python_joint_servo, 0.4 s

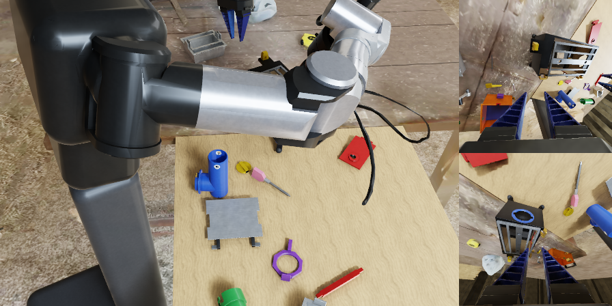R joints -80 -42 61 -70 -103 75 24, 428 -20 195, -8 40 -91, -95 -29 -4, 29. L joints -62 65 -39 -83 94 93 50, 411 233 221, -2 -28 -96, 16 -95 27, 39. Camera -108 -718 895, 32 61 -73, 89 -46 0
right.servo_j([-1.400, -0.727, 1.061, -1.229, -1.791, 1.303, 0.420])
right.gripper.move(0.029)
left.servo_j([-1.091, 1.129, -0.688, -1.447, 1.645, 1.617, 0.866])
left.gripper.move(0.039)

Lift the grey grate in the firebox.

right.servo_j([-1.382, -0.658, 1.027, -1.114, -1.781, 1.250, 0.489])
right.gripper.move(0.028)
left.servo_j([-1.219, 1.024, -0.776, -1.453, 1.506, 1.641, 0.650])
left.gripper.move(0.038)
